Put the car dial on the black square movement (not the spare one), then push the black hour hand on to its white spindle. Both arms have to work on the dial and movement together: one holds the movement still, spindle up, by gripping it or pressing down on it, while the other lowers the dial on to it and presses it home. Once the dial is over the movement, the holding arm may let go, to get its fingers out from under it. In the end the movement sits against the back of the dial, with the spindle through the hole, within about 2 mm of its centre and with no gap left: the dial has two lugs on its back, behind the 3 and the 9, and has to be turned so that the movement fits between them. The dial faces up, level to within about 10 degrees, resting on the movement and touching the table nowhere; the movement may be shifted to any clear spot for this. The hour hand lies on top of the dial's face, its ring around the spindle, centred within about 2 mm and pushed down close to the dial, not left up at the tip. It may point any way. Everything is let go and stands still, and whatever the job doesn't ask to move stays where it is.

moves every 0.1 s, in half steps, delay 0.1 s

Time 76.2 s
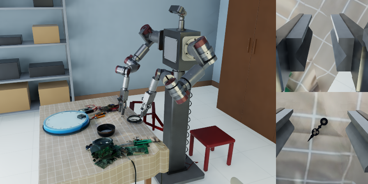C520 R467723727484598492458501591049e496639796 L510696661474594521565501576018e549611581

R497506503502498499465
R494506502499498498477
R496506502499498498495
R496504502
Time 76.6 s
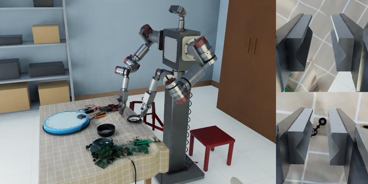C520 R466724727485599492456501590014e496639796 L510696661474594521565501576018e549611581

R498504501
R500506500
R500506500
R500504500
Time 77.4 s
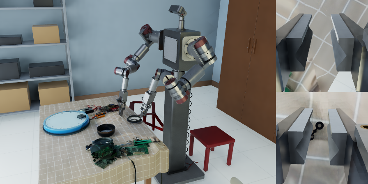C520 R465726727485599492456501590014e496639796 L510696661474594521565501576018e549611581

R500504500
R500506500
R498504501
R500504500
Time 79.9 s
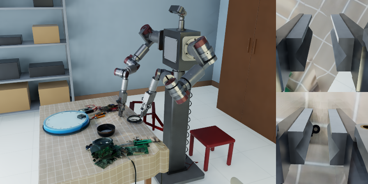C520 R464728728485599492457501590014e496639796 L510696661474594521565501576018e549611581

hold
hold
R500502500
R500504500
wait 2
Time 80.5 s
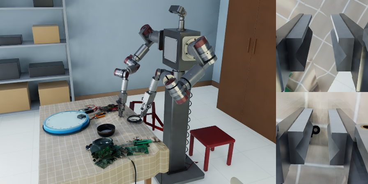C520 R464729728485599492457501590014e496639796 L510696661474594521565501576018e549611581

R500502500
hold
R500504500
hold
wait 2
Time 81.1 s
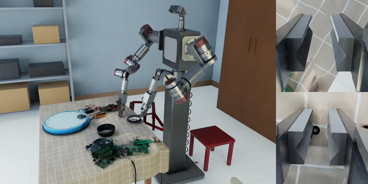C520 R464729728485599492457501590014e496639796 L510696661474594521565501576018e549611581

R500502500
R500504500
R500500500
hold
hold
hold
hold
R500502500
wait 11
R500500500
hold
hold
hold
hold
R500498500
hold
R500498500
R502500499
R504500500
R506500498
R506502498
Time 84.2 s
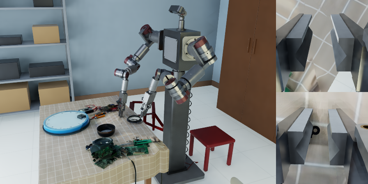C520 R465729728485599492457501590014e496639796 L510696661474594521565501576018e549611581

hold
hold
hold
R501502502
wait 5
R500498500
R500494500
R500492500500500500512
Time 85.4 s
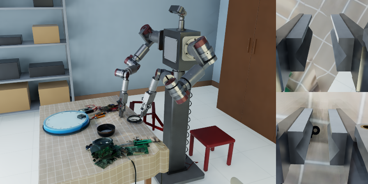C520 R466729727485599492457501590014e497639796 L510696661474594521565501576018e549611581

R500488500500500500511
R499490498500500500507
R497492499
R500494500
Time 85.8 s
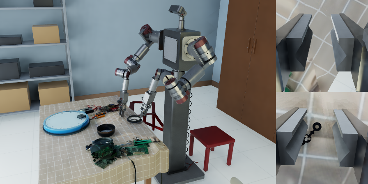C520 R467728728486599492456500590025e497639796 L510696661474594521565501576018e549611581

hold
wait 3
R499502498
R498504496
R500502496
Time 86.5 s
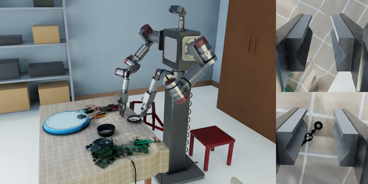C520 R467728727486599492456501590025e497639796 L510696661474594521565501576018e549611581

R501502497
R499504498
R500506500
hold
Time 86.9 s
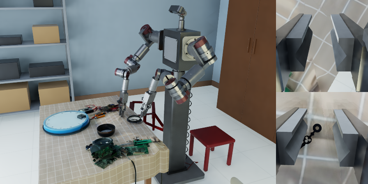C520 R466728727485599492457501590025e497639796 L510696661474594521565501576018e549611581

hold
R500502500
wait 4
R502500499500500500490
R504500498500500500490
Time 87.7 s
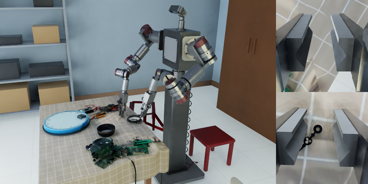C520 R466729727485599492457501590023e497639796 L510696661474594521565501576018e549611581

R504500498500500500493
hold
R503500501
R502500499
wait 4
R503502501
hold
hold
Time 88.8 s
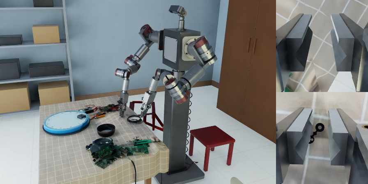C520 R467729727485599492457501590015e497639796 L510696661474594521565501576018e549611581

R503502501
hold
hold
hold
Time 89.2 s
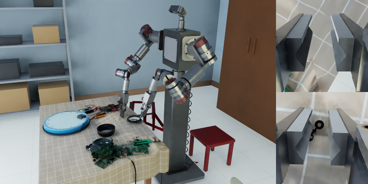C520 R468729727485599492457501590015e497639796 L510696661474594521565501576018e549611581

hold
hold
R497500499
hold
R499502498
hold
hold
R500502500
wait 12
R500502500500500500492
R500502500500500500492
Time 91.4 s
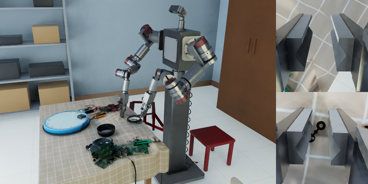C520 R468729727485599492457501590014e498639796 L510696661474594521565501576018e549611581

R500500500
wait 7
R500498500
hold
R500492500
R500486500
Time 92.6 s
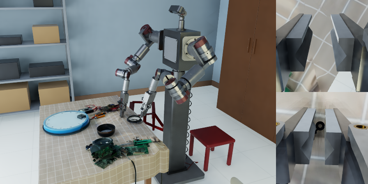C520 R468729727485599492456500590009e497639795 L510696661474594521565501576018e549611581

R500470500
R500456500
R499474498
R497494499
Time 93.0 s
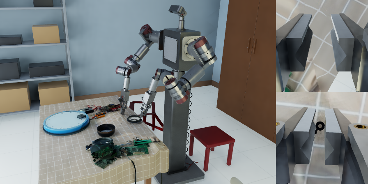C520 R469723727486599492456501590009e497639795 L510696661474594521565501576018e549611581

hold
hold
R503474497
R507450495
R514466488
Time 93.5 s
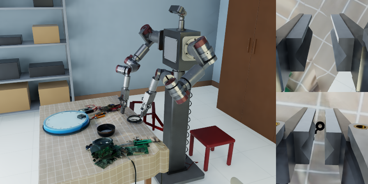C520 R470718726486599492456500590009e497638795 L510696661474594521565501576018e549611581

R519490483
R523496482
R525496483
R517498489
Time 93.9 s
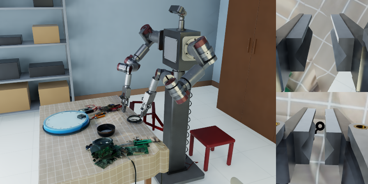C520 R473716723486599492457501590009e497638793 L510696661474594521565501576018e549611581

R517500489
R520500485
R524498484
R524498484
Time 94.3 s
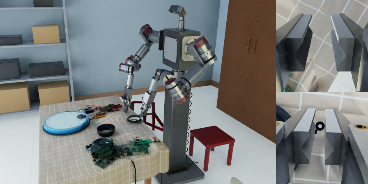C520 R477716720486599492457501590009e499638790 L510696661474594521565501576018e549611581

R517500489
R516500487
R520500485
R525498483
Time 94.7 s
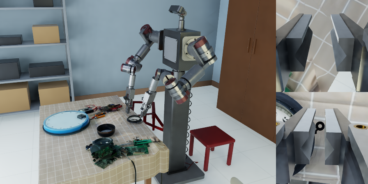C520 R481716718486599492457501590009e501637788 L510696661474594521565501576018e549611581

R525498483
R516500487
R514500488
R519498488
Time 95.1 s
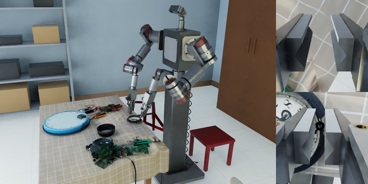C520 R485716715486599492457501590009e503637785 L510696661474594521565501576018e549611581

R521498487
R518500486e496494491
R517500489e494494490
R511498491
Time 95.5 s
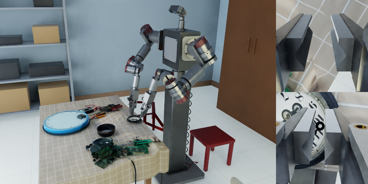C520 R489716713485599492457500590009e505636783 L510696661474594521565501576018e549611581

R511498491
R511500491
R510500492
R510500494
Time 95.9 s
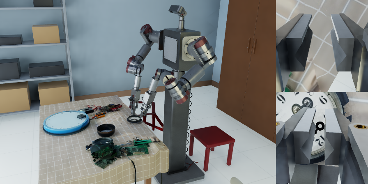C520 R492716711486599492457501590009e505636782 L510696661474594521565501576018e549611581

R508500494
R508502494
R507502495e490494496
R507500495e488494496
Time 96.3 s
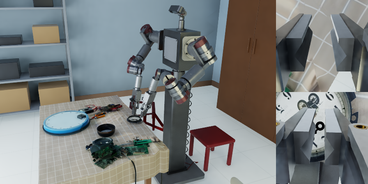C520 R494717710486599492457501590009e506635781 L510696661474594521565501576018e549611581

R502498495
R502498495
R505500496
R506500498
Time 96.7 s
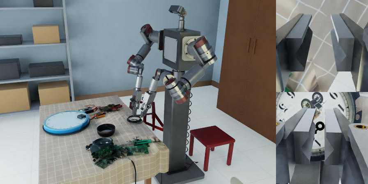C520 R494717709486599492457501590009e505634780 L510696661474594521565501576018e549611581

R503500497
R501502497
R500504500
R500504500
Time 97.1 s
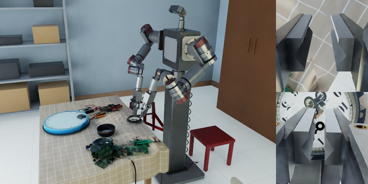C520 R495717709486599492457501590009e505634779 L510696661474594521565501576018e549611581

R500504500e489496500
R500504500e489496500
R497504499
R500504500
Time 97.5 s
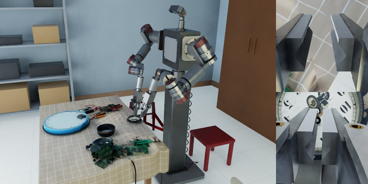C520 R495718708486599492456501590005e504634779 L510696661474594521565501576018e549611581

R500504500
R500500500
R500500500
hold
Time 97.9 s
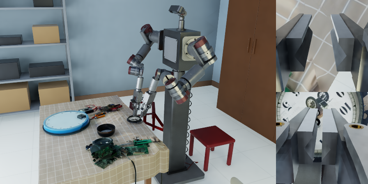C520 R495718708485599492456501590005e504634779 L510696661474594521565501576018e549611581

hold
R500498500500500500540
R500496500500500500540
R500498500500500500538
R500496500500500500519
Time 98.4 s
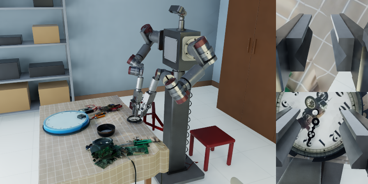C520 R495718709485599492456501590048e504634779 L510696661474594521565501576018e549611581

R500498500500500500507
hold
hold
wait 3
R498502496500500500466
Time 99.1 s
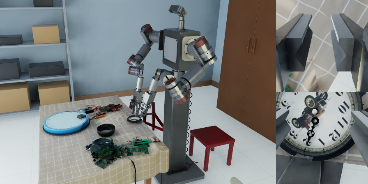C520 R495718709485599492456501590055e504634779 L510696661474594521565501576018e549611581

R500502494500500500466
R501502491501500502478
R500502496
R500502496
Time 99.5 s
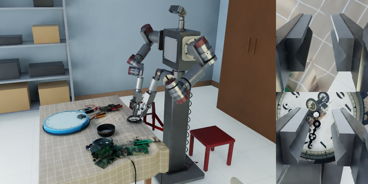C520 R495719708485599493457500590021e505633778 L510696661474594521565501576018e549611581

R499504498
R501504497
R501504497
R499504498
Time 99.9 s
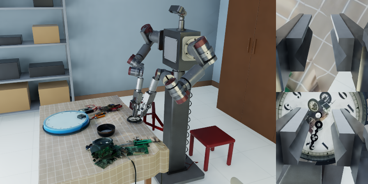C520 R495720707485599493457500590021e505633778 L510696661474594521565501576018e549611581

R499504498
R500504500
R500504500
R500504500
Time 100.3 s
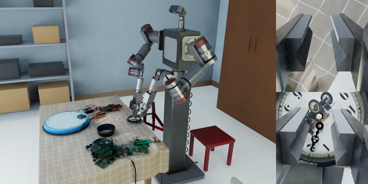C520 R495720707485599492457500590021e505633777 L510696661474594521565501576018e549611581

R500504500
R500506500
R500506500
R500504500
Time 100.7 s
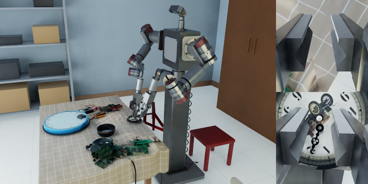C520 R494721707485599492457500590021e505633777 L510696661474594521565501576018e549611581

R500504500
hold
Re490496498
Re490496498
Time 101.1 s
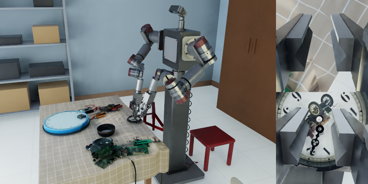C520 R495722707485599493457500590021e505633777 L510696661474594521565501576018e549611581

hold
hold
hold
hold
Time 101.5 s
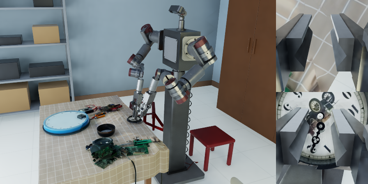C520 R495722707485599492456500590021e505633777 L510696661474594521565501576018e549611581

R500502500500500500492
R500504500500500500492
R501504502502500499495
R500504500
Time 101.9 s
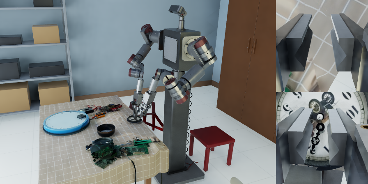C520 R494723707485599493457500590014e505633777 L510696661474594521565501576018e549611581

R499504498
R502504499
hold
hold
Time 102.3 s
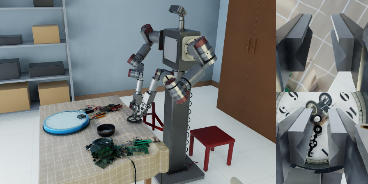C520 R494723707485599493457499590014e505633777 L510696661474594521565501576018e549611581

R500502500
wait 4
R502502499
R504502498
hold
R503500501
R503502501
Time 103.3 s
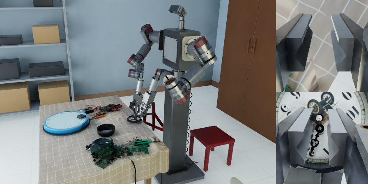C520 R495724707485599493457499590014e505633777 L510696661474594521565501576018e549611581

R502502499
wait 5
R501502502
hold
R500502500
hold
hold
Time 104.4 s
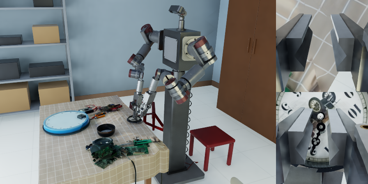C520 R495724707485599493457500590014e505633777 L510696661474594521565501576018e549611581

R500502500
hold
R501502502
R502502499
R500502500
R500502500
hold
R500502500
R500504500
hold
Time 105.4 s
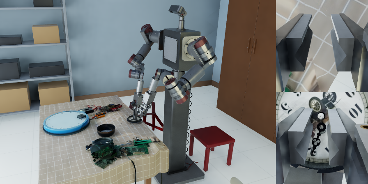C520 R495725707485599493457500590014e506633777 L510696661474594521565501576018e549611581

R500500500
hold
hold
hold
R502502499
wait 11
R500502500499500498494
R500502500499500498494
hold
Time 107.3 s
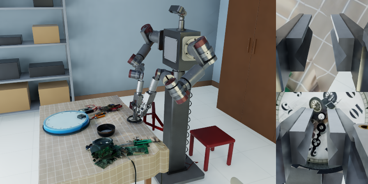C520 R495724706485599493456500590009e506633777 L510696661474594521565501576018e549611581

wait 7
R502498499
hold
R501494502
R499490503
R499486503
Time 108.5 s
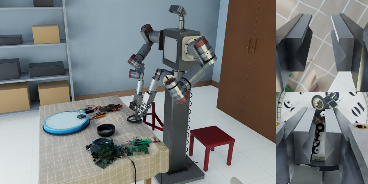C520 R496724706485599493456500590009e505633777 L510696661474594521565501576018e549611581

R499484503
R496488500
R490490498
R492494497
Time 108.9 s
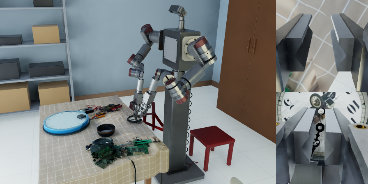C520 R496721707486599493456500590009e505633777 L510696661474594521565501576018e549611581

R495498498
R495498498
R495500498
R497500497
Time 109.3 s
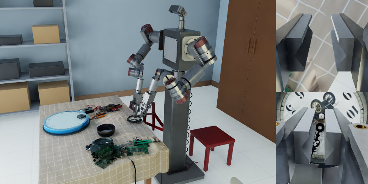C520 R495721706486599493456500590009e504632777 L510696661474594521565501576018e549611581

hold
R497500497
R495502498
hold
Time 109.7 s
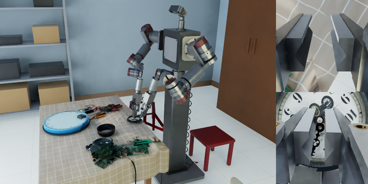C520 R494721706486599493456500590009e504632776 L510696661474594521565501576018e549611581

R497502499
hold
hold
hold
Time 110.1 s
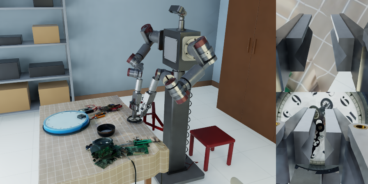C520 R493721706486599493456500590009e504632776 L510696661474594521565501576018e549611581

hold
hold
R499500498
R498502496
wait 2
R497500499
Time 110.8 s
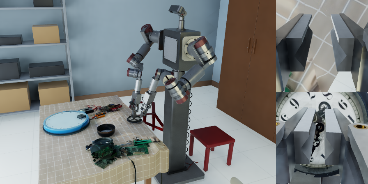C520 R492722706485599493457500590009e503632776 L510696661474594521565501576018e549611581

hold
hold
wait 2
R501500497
R503500497
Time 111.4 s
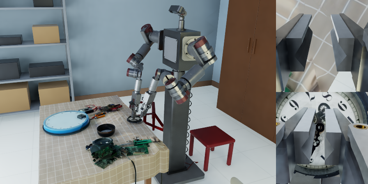C520 R492722706485599493457500590009e503631776 L510696661474594521565501576018e549611581

hold
R502500499
R501500497
R501502497
